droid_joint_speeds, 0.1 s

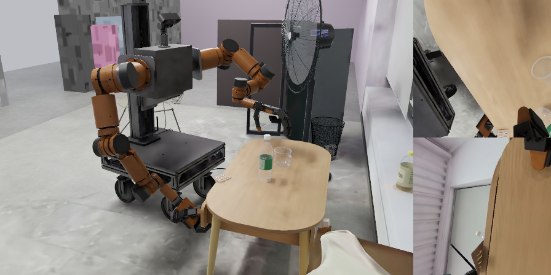R joints 105 -79 27 30 -76 -29 146, 622 -438 -109, 78 -2 63, -46 -70 54, 47, tips -95 -74 148, -104 -124 150, -78 -141 149, -37 -90 43, -19 -109 35. L joints -141 -74 -25 90 32 -77 78, 673 89 158, -1 -51 -86, 88 41 -25, 120, tips -93 56 162, -155 184 142, -132 206 138, -37 90 43, -18 109 35. Torso joints 198. Base. Camera 1422 -1662 805, -52 78 -34, 84 55 0

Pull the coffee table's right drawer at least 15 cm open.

[-0.20, 0.07, 0.02, 0.23, -0.03, -0.18, -0.09, 0.70, 0.000, 0.000, 0.000, -0.012, -0.018, 0.011, 0.000, 0.000, 0.000, 0.000, 0.000, 0.000, 0.000, 0.000, 0.000, 0.00, 0.00, 0.00, 0.00, 0.00, 0.00, 0.00, 0.21, 0.000, 0.000, 0.000, 0.000, 0.000, 0.000, 0.000, 0.000, 0.000, 0.000, 0.000, 0.000, 0.000, 0.000, 0.000, 0.000, 0.001, 0.000, 0.01]
